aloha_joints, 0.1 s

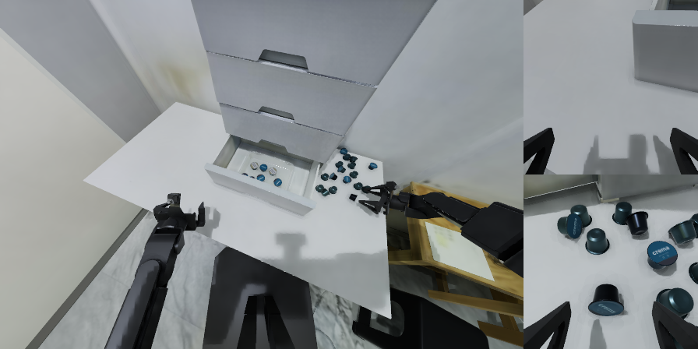R joints -22 54 54 -40 -14 46 -40, 466 -451 59, 50 64 -58, 80 -61 1, 69. L joints -30 -8 5 112 1 0 -26, 393 275 141, 84 9 -54, 1 -99 -15, 99. Torso joints 20. Base. Camera 214 24 655, 51 -3 -86, 0 -100 3
[-0.515, -0.144, 0.087, 1.951, 0.019, 0.004, -0.448, 0.99, -0.390, 0.937, 0.938, -0.705, -0.251, 0.809, -0.692, 0.69, 0.020, 0.000, 0.000, 0.000]

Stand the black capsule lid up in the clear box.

[-0.515, -0.144, 0.087, 1.951, 0.019, 0.004, -0.448, 0.99, -0.385, 0.937, 0.938, -0.705, -0.251, 0.809, -0.692, 0.70, 0.020, 0.000, 0.000, 0.000]
